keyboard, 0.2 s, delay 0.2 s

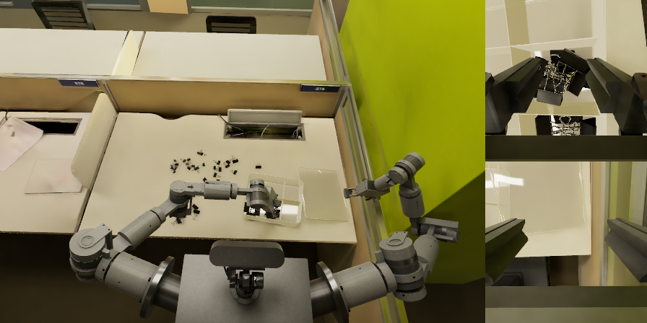R 506 1165 562, -2 97 24, 100 4 -7, 74. L 168 1342 580, 30 95 10, -23 17 -96, 45. Camera 1437, 1 84 54, 100 -1 0

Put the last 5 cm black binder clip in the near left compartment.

L> a27 r3 w12 i1 q1 x1
